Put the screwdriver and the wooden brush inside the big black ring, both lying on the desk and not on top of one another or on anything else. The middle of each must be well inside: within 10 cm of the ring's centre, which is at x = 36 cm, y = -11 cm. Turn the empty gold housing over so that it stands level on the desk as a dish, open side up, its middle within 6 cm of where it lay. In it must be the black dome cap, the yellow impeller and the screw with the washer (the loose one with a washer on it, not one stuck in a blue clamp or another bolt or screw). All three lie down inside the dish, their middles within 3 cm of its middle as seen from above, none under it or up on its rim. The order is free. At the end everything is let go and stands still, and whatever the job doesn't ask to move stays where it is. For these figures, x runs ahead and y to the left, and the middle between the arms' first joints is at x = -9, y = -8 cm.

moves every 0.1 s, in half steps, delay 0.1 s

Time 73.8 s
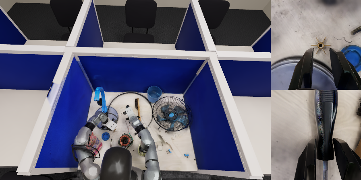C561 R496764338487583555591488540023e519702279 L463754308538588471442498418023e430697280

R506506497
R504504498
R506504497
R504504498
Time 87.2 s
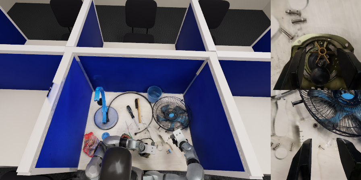C561 R568734294483577561591487541033e563664236 L527761271545588489478499402044e466711279

L500466502
L500432502
L475418529498492498500
L449426551496486496500
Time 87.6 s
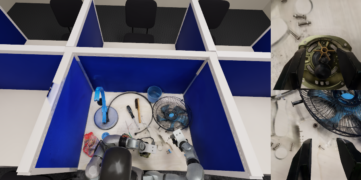C561 R568734294483577561591487541033e563664236 L526755273546588491479501402044e465709280

L440442562496484496500
L451450553497490494500
L456456546497490494500
L475470529497494494500
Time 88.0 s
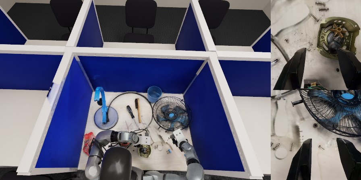C561 R568734294483577561591487541033e563664236 L516745284548588495488501401044e455704284

L475468529497494494500e463468508
L469466537497492494500e459462508
L466464541497490494500
L475472529495494494500
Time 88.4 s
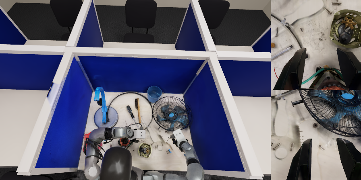C561 R568734294483577561591487541033e563664236 L510740292550587498495501400044e448698285

L478476524498494496500
L482476524500494496500
L486480521
L490480519
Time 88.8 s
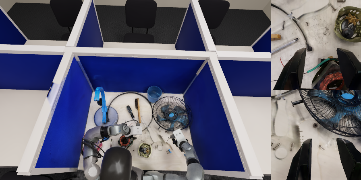C561 R568734294483577561591487541033e563664236 L505737295551586498498499400044e443695285

L492482519502496498500
L490486519500494498500
L490486519500494498500
L490484519502494498500
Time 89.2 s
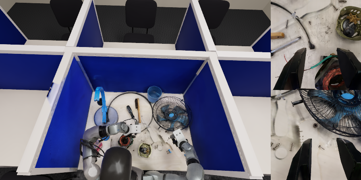C561 R568734294483577561591487541033e563664236 L504735297552586498499498400044e441694285

L492486519
L495488515
L499490510
L499492508
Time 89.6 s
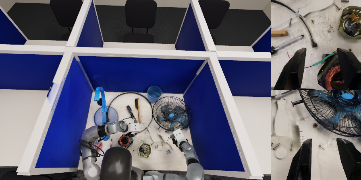C561 R568734294483577561591487541033e563664236 L503734298552585499500499400044e440693285

L499494508
L499494508
L499494508
L501494506
L500496504
L500496502
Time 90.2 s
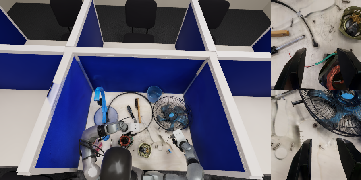C561 R568734294483577561591487541033e563664236 L503734299552585500501499400044e440693285

hold
hold
hold
hold
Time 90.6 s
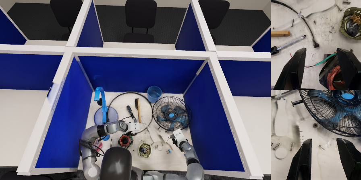C561 R568734294483577561591487541033e563664236 L503733300553585500501500400044e440693285

hold
hold
hold
hold
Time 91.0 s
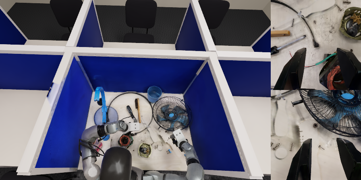C561 R568734294483577561591487541033e563664236 L502733300553585500501500400044e440692285

hold
hold
hold
hold
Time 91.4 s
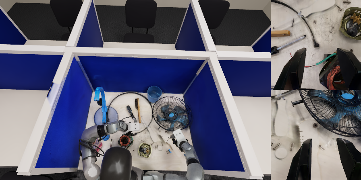C561 R568734294483577561591487541033e563664236 L502733300553585500501500400044e440692285

done
